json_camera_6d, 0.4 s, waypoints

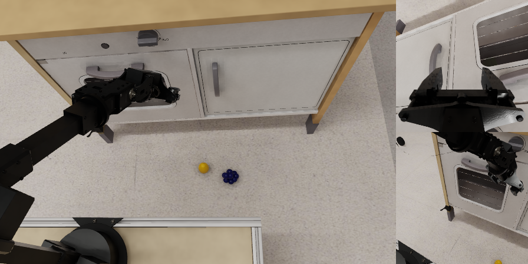R -74 -84 650, 27 -14 95, -93 -30 22, 55. Camera 1020, -10 -39 -92
{"arm": {"position": [-0.074, -0.084, 0.650], "rotation": [-0.253, 0.945, 0.209, -0.929, -0.298, 0.219], "gripper": 0.055}}

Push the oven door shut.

{"arm": {"position": [-0.074, -0.081, 0.650], "rotation": [-0.258, 0.945, 0.203, -0.928, -0.301, 0.221], "gripper": 0.056}}
